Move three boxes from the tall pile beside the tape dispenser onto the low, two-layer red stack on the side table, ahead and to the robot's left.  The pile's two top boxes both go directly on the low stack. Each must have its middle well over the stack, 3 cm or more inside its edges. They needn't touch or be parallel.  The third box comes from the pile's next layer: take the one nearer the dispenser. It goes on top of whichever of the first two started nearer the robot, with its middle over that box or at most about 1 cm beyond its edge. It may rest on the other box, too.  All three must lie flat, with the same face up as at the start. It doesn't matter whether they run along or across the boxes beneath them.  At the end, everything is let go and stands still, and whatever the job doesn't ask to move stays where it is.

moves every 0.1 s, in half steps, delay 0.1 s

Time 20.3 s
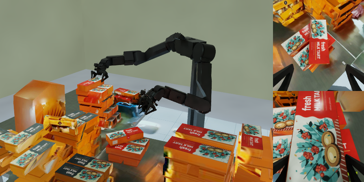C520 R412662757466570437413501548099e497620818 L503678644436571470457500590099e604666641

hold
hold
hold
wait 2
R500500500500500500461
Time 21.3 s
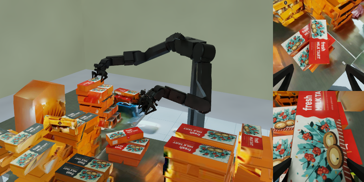C520 R412662757466571438412501548082e497619818 L503678644436571470457500590099e605666640

R500500500500500500479
R500476500 L497486508500510500500
R500454500 L497474514500518500500
R512426491499496504490 L493448519499532502500
R520406482496492505490 L488430526499544504500
R554416462493480508490 L481404523497548508500
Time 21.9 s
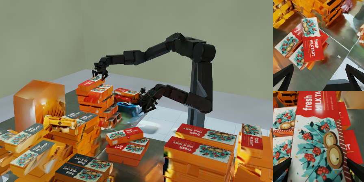C520 R416656754472574439411503545082e497620819 L504673651433573487480499598099e605662635

R582444451493472508490 L480396525497550508500
R609474436493464506490 L481396523495548509500
R618494433495464502490 L483402524495548507500
R621488432494462504490 L483404524497550508500
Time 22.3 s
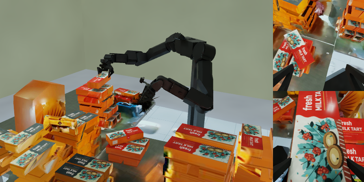C520 R434651743484572433403503526081e500623822 L502656660433572515519497598099e601651623

R620484433496462505490 L482404521497548508500e456422441
R620486435497462503490e514532497 L481408517496546505500e448416445
R620490433497462503490e511534487 L481418517493548502500
R624490424492464499490 L480436518497548501500
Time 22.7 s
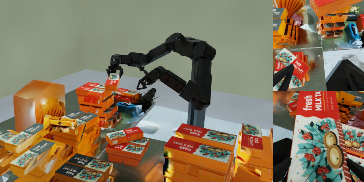C520 R453651733497574432400501505081e502627822 L501640667439570537552499586099e594640615

R629484415492460499490 L481450517497548501500
R623486422493462502490 L483476513498546499500e451430476
R615492430494464500490 L481486517500546500500e450428479
R594492447494472498490 L486504503495542496500
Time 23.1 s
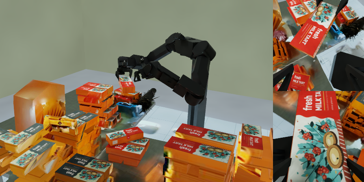C520 R477650717515572433402500479081e502632817 L501632675460570560584501554099e582629612

R574494461496480499490 L482506502500538496500
R544494480496488499490e495492496 L477510515501530496500
R522492491494494498490e494486504 L474508529501522498500e449464507
R508492503 L479508535503512499500e462468505
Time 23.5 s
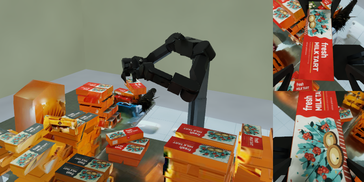C520 R486651712522572434405501470081e502633813 L500635677476571566594500534099e576623612

R500482504 L477512528
R499482504 L482506519
R499482504 L492498516
R497486503 L495496502
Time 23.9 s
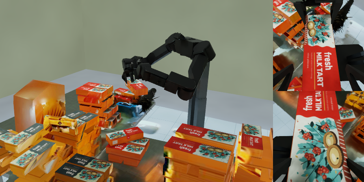C520 R487651711523572434405501469081e501633813 L497637682478571567595500531099e571621613

R497490501 L496496500
R497492501 L495496502
R498494499 L495496502
R498496499 L496498500
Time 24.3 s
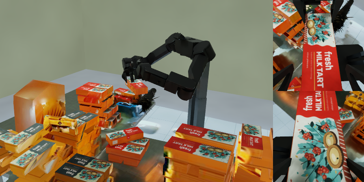C520 R487650712523571433405501469081e501632813 L497637682478571567595500531099e571621613

L496498500
L496496500
L497494503
L497496501
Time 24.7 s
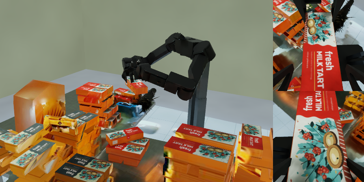C520 R487649712523571433405501469081e501632813 L497638682478571567595500531099e570621613

hold
hold
hold
L510514502499496502500
L520530503499492502500
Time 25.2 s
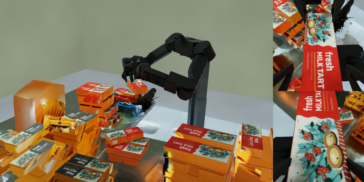C520 R487649712523571433405501469081e501632813 L496637682476571567595501533099e571622613

L528536506
L524538498
L510526491
L508526490
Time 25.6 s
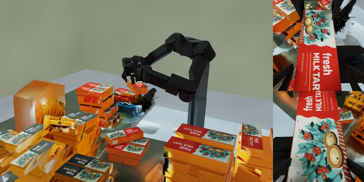C520 R487649712523571433405501469081e501632813 L498642685476570567594501533099e572625614

L508532490
L508536490
L500538489
L493538489
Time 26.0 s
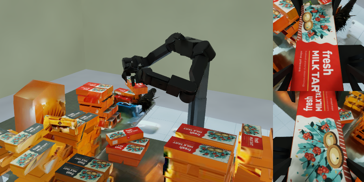C520 R487649712523571433405501469081e501632813 L498646684475571567594502533099e573626614

L495528490
L501516498
L506512502
L506510502
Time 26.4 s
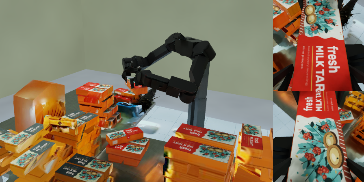C520 R487649712523571433405501469081e501632813 L497648682475571566594502534099e573627614

L506510500
L506510502
L504510501
L502504501
hold
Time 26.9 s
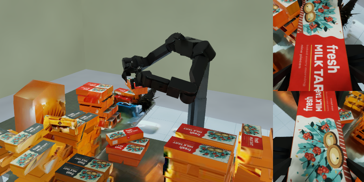C520 R487649712523571433405501469081e501632813 L498650682476571566594501534099e574628615

hold
hold
L502500501501500498461
L502500501500500500461
L500500500500500500475
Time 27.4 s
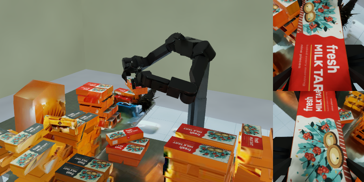C520 R487649712523571433405501469081e501632813 L498650682476571566594501534083e574628615

L500500500500500500479
L500500500500500500479
L500500500500500500479
R500500500500500500520
R500500500500500500520
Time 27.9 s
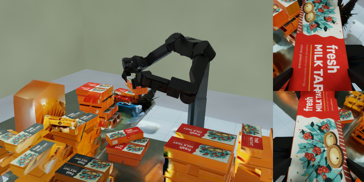C520 R487649712523571433405501469083e501632813 L498650682476571566594500534081e574628615

R499502502502500501516
R503508503 L498496499
R506508502 L498494499
R504508501 L498494499
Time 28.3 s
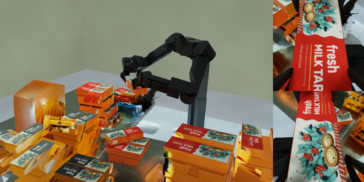C520 R487648711522570432405500469099e501632814 L498650682476571566594500534081e574628615

R504506501
R498486516 L506498477
R493466531 L515498454
R479440550 L519506420498488499490
R474426559 L522512395499478497490
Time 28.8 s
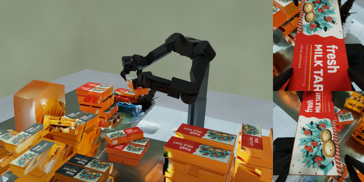C520 R486642716524570433405502468100e501628818 L500650677475570567594501534081e579628613

R458458555500516504500e503446556 L516528399499464497490
R445496546501532503500e517472553 L509542412499452497490
R437542545506544500500 L510542431500450500490
R440562531503550499500 L510536444499452502490
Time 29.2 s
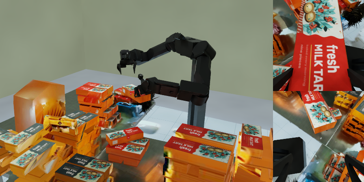C520 R476637725511570430401500485100e502622826 L500657660459571557581499559081e591629609

R447570529502550494500 L507530447501452503490
R443562532501550496500 L506532443499452502490
R444548531502552501500 L509534441497452501490
R454546528503550499500 L506534443497452501490
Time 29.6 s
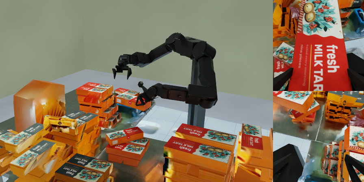C520 R462649730485572432403502524100e507628830 L499666648441571538553499585081e603634610

R465534519501548498500 L505530446499452502490
R468528512499550497500 L504530448499452502490e530542528
R476520502498548499500 L500532453501452503490e521550535
R483520494498544499500 L497534463505452504490
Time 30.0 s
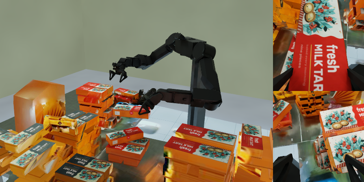C520 R451656738459573445421501561100e511633830 L500675633432572511517501599081e610640614

R485514494496546499500e509554452 L496534458501454503490
R484512498497548497500e507552445 L495534449501452503490
R491510490495546496500 L497540445501450503490
R488506493499548497500 L499546444502450501490
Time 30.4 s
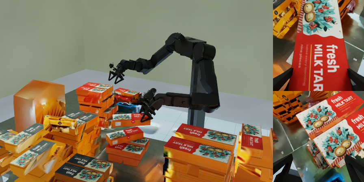C520 R445658740441573465449501586100e511642821 L499683623431571485480501598081e610650621

R489506494499548497500 L502564448503464499490
R485506488499546497500 L500574447500476500490
R481504489501546498500 L508576450500484496490
R479504494503548499500 L510574461501492496490
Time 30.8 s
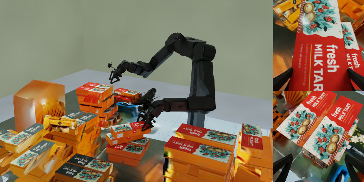C520 R441657743432573492491502600100e508645807 L499697612436570470457500590081e606656628

R479508494501548496500 L506560477
R479510494501548496500e462472429 L504552489
R478512496503542497500e449444447 L503548497
R477510498507534498500 L502548501
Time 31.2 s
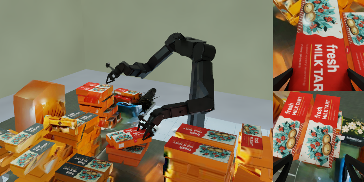C520 R438658744435575513523504597100e502642796 L499706609436570469456501590081e605658629

R476518506509522499500 L504548501
R463512525516512508500 L504548501
R487532523503512497500 L503530503
R505532508500506494500 L501512503
